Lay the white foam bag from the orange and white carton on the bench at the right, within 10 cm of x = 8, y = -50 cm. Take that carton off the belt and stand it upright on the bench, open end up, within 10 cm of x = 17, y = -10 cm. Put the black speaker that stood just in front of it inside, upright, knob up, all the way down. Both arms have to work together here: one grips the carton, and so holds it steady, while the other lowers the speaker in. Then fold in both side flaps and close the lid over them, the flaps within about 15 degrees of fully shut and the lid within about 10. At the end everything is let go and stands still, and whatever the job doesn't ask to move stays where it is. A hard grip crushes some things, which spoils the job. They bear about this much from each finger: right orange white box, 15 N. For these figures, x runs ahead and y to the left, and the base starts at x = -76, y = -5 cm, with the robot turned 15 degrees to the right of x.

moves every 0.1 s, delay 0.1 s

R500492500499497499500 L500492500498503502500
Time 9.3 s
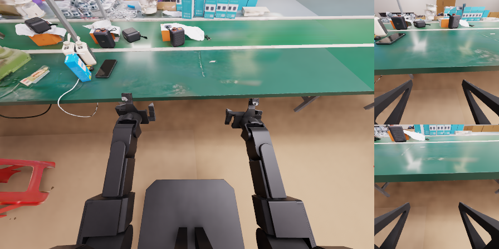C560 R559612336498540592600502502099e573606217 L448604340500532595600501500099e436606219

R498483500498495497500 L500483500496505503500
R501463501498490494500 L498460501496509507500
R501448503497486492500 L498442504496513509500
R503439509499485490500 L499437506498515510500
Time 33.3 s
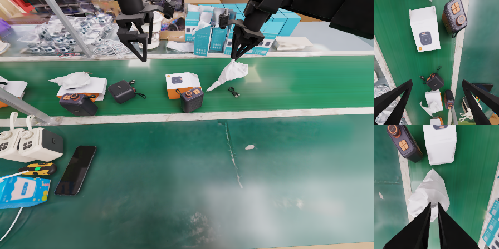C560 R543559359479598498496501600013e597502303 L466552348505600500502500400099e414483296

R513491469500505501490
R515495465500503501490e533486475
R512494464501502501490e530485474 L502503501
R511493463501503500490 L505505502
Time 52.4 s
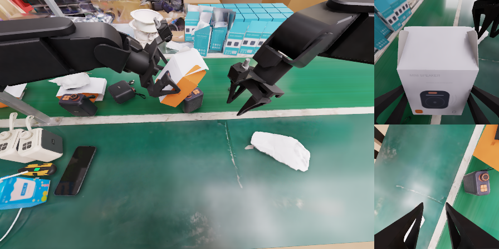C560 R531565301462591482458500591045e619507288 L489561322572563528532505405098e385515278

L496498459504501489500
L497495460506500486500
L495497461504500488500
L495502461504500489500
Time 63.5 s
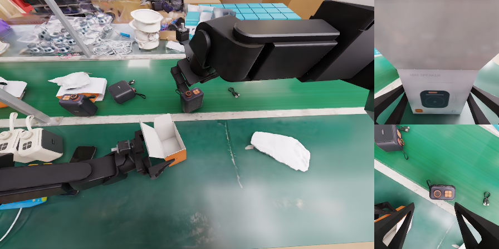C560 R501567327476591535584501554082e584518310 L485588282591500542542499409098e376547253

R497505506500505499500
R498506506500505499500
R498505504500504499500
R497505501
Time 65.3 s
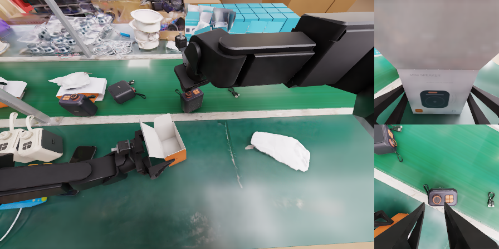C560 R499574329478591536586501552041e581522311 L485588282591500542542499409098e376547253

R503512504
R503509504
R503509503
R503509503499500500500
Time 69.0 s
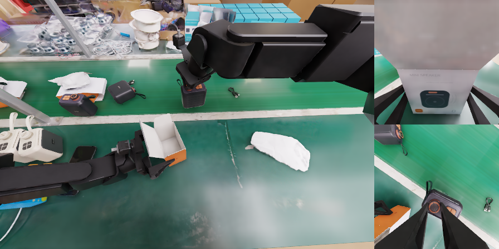C560 R499565329473592528574501567025e586517309 L485588282591500542542499409098e376547253

R494450487502481502490
R494453485503482503490
R493457480503480502490
R493458479503480502490e507468493
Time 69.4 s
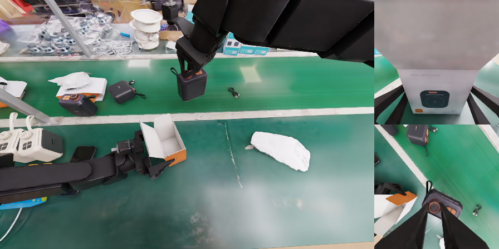C560 R498551321466592518552502586025e591507307 L485588282591500542542499409098e376547253

R491460477503481502490e504467493
R493464478505482501490
R492475471502481501490
R491479468502480502490
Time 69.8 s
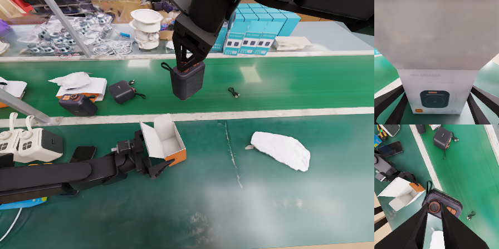C560 R495541311461592508526503596025e592499305 L485588282591500542542499409098e376547253

R489483465502480502490e496479497
R488487463502480501490e492477498
R494491477504488499490
R491496473501487500490
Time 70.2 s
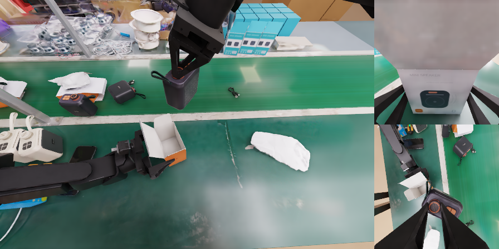C560 R493536300458591500504502600025e591495304 L485588282591500542542499409098e376547253

R488496465501481500490
R489496472501486500490e487485501
R489495472501486501490e486484501
R492496470503483499490
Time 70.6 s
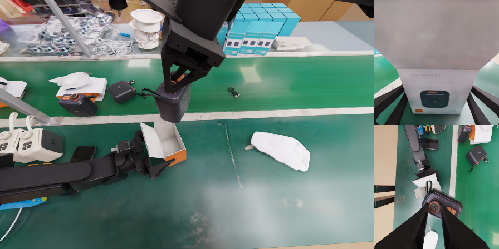C560 R491536291459591492485502599025e588494305 L485588282591500542542499409098e376547253

R490503466501482500490
R490508470501483500490
R494515482501489500490
R495519489500493500490
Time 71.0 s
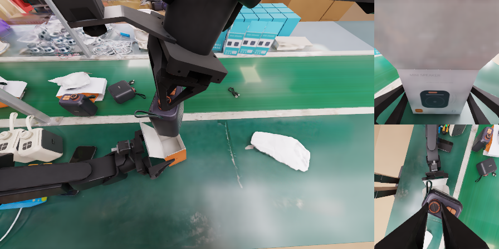C560 R488538282460591487466499594025e584493307 L485588282591500542542499409098e376547253

R498520490499494499490
R497510492499496500490e493500502
R496507493499496500490e493498502
R498508495501496499490
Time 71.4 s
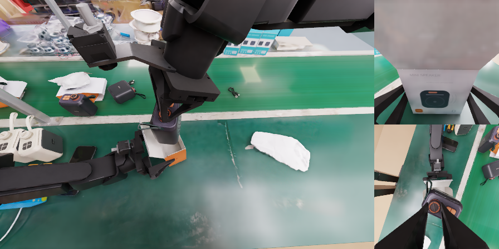C560 R488545280461591483462502593025e583496308 L485588282591500542542499409098e376547253

R497507497
R497506496
R496507496
R496508495499497500490
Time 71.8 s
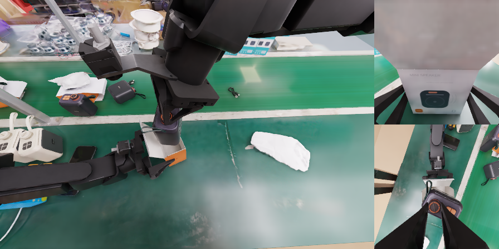C560 R488547281462591484462500592025e582497308 L485588282591500542542499409098e376547253

R497508494500496500490
R496505496
R496501495
R496499496
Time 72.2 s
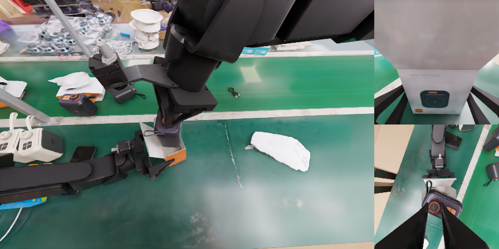C560 R488549280462591483460500592025e582498309 L485588282591500542542499409098e376547253

R496499495
R496499496
R496499496
R497499497
hold
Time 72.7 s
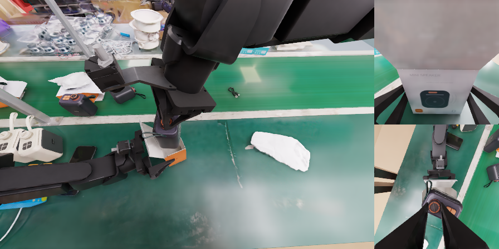C560 R488549279463591483459500591025e581498309 L485588282591500542542499409098e376547253

hold
hold
R500501500500496500490
R500502500500493500490
R498503503499489500490
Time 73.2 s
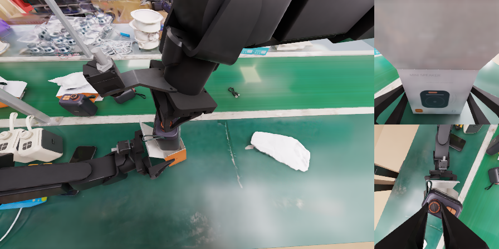C560 R488549278464591480452500588025e580499309 L485588282591500542542499409098e376547253

R498505504499484500490
R497505506500485500490
R496505507500485500490
R497506506500486500490
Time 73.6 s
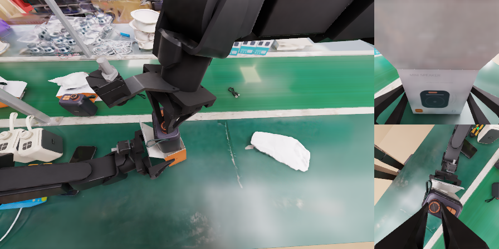C560 R488550277470591471430500571025e577501310 L485588282591500542542499409098e376547253

R496508506499489500490
R498509505499495500490
R497510505
R500510502
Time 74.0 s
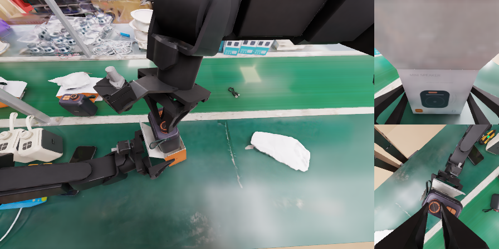C560 R487552278473591468423500564025e574503312 L485588282591500542542499409098e376547253

R500509502
R500508501
R500509501
R500507501
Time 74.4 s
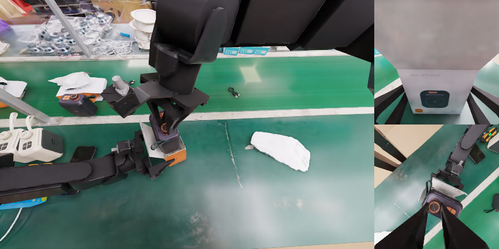C560 R487555279473591468423499564025e573505312 L485588282591500542542499409098e376547253

R500504501
R500502501
R500502501
R500502501
R500502501
R500502501
R500502501
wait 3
R500505501
R500510501
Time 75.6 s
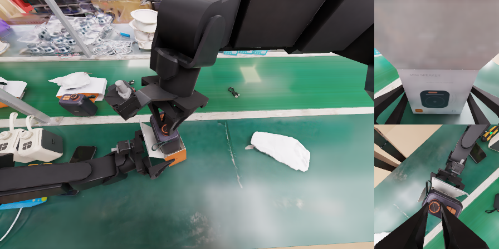C560 R487556279473591468423500564025e573508312 L485588282591500542542499409098e376547253

R500520499
R501529499
R501531499
R501527499
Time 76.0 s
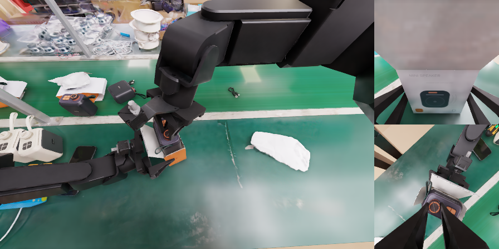C560 R487566279473591468423500564025e573514312 L485588283591500542542499409098e376547253

R501517499
R501514500
R500513501
R501513500
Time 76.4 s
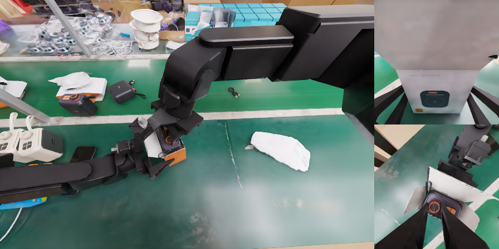C560 R487573279473591468423500564025e573521312 L485588283591500542542499409098e376547253

R501511500
R501508501
R501507500
R501507500
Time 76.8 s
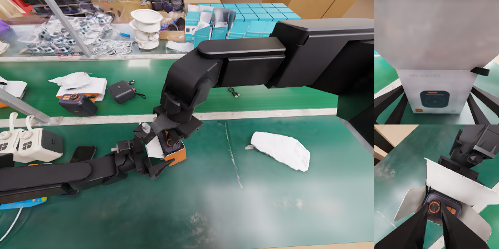C560 R487577279473591468423500564025e573524312 L485588282591500542542499409098e376547253

R501507500
R501506500
R501505500
R501502501
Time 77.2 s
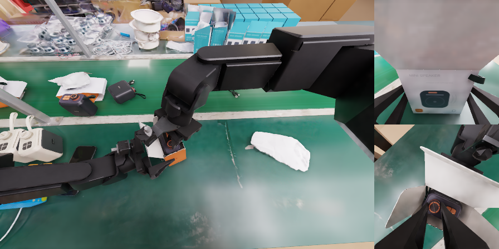C560 R487580279473591468423500564025e573526312 L485588282591500542542499409098e376547253

hold
hold
hold
R501500500500500500514
hold
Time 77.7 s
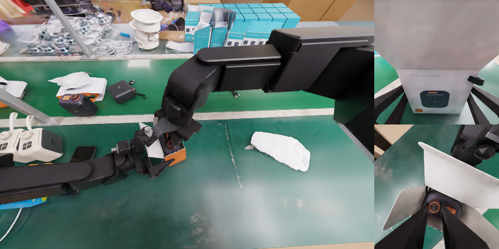C560 R487580279473591468423500564026e573526312 L485588282591500542542499409098e376547253

hold
R500500500500499500492
R500500500500499500491
R500500501501500500495
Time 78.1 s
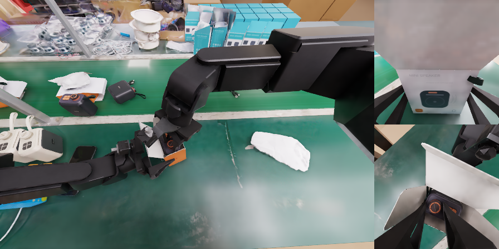C560 R487580279473591467423500564028e573526312 L485588282591500542542499409098e376547253

hold
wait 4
R500493501
R500486500
R500475499500501500500
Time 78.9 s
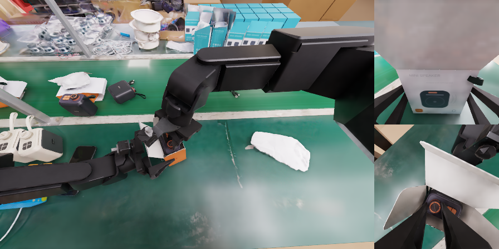C560 R487579279474591467423501564028e573524312 L485588282591500542542499409098e376547253

R500466500
R501469500502506501500
R501476499502513501500
R506482495500515501500
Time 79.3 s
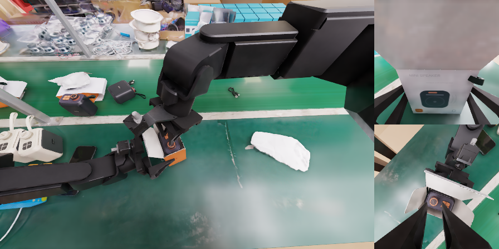C560 R486568279470591471431501573028e575517312 L485588282591500542542499409098e376547253

R507483496500515501500
R506483495501515501500
R505484494501515501500
R505486493500511501500
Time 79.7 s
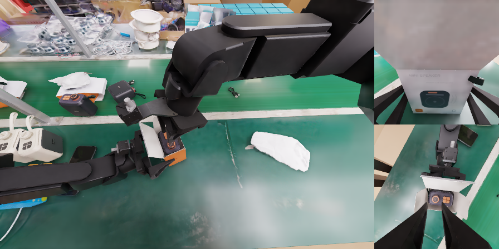C560 R487563278464591479452501588028e579515311 L485588282591500542542499409098e376547253

R505489495501508500500
R504493498501504500500
R503495498
R502497500
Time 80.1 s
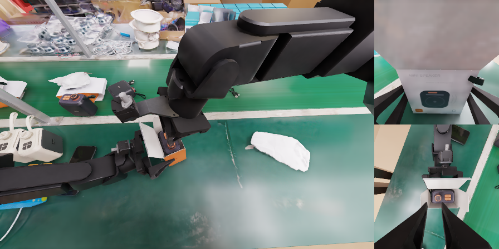C560 R488561277462591482458501591028e581514311 L485588282591500542542499409098e376547253

R502497501
R502497501
R502497501
R501498501
hold
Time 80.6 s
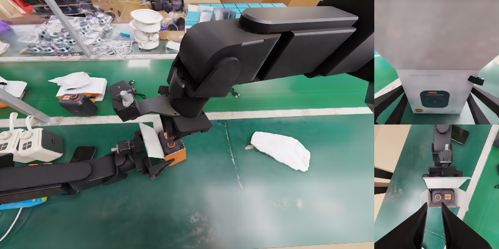C560 R488560277462591482459501591028e581513310 L485588282591500542542499409098e376547253

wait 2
R506501488500500500507 L500501501500500499514
R512502476500500500507
R517504465500498500504
R518507462
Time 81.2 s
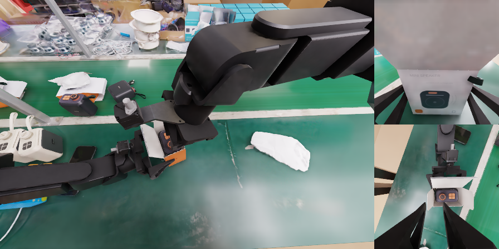C560 R492560271461591483460500592035e582513310 L485588282591500542542499409099e376547253

R516507465
R513521473499497499500 L494501498
R508535482 L489501495
R502530496496499498500 L481502492
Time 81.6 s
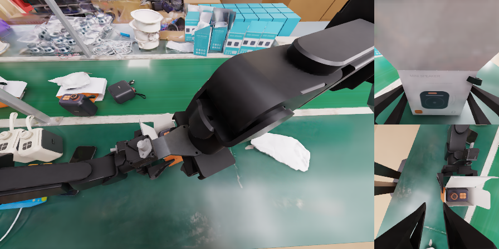C560 R496565263460591485458497591035e583515310 L484587282591498541541499409099e375545252

R496516511496500498500 L474504490
R488511530498503499500 L476506489499499503500
R484512538499504499500 L480506491
R489510528500504499500 L488504494
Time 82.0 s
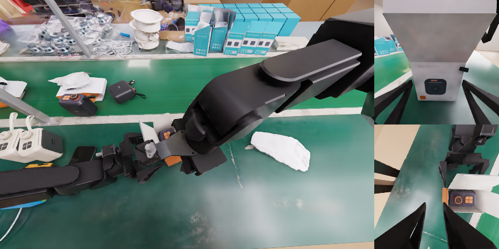C560 R493569268461590481456500590035e583519310 L476587279591498542542499409099e372541249

R491513522500504499500 L493505496
R492518518 L497504497
R491506522 L497504497
R491490522e495496502 L497504497
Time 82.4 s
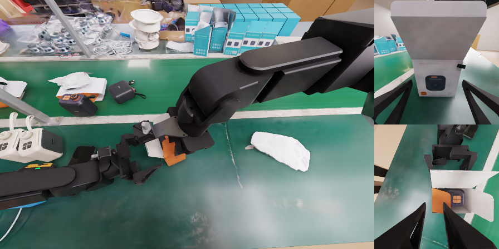C560 R490572276461590482458501591035e583518310 L475587279591499542542500409099e371539248

R488479524e494490502 L497504497
R483473529 L497503498
R484477526 L498502500
R482488529
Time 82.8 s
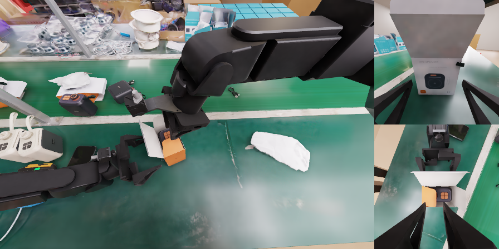C560 R487563284462590482459501591035e582515310 L475588278591500542542499409099e371539247

R481497533
R480500535
R480501537
R480502537
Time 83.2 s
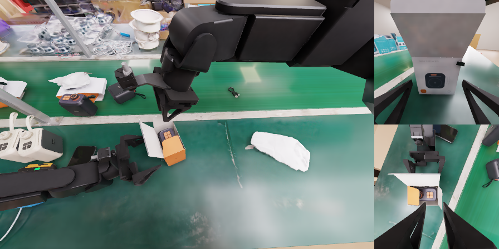C560 R482562296462591482457501590035e578513311 L475588278591500542542499409099e371539247

R481503534
R485516524
R489530515
R498526495
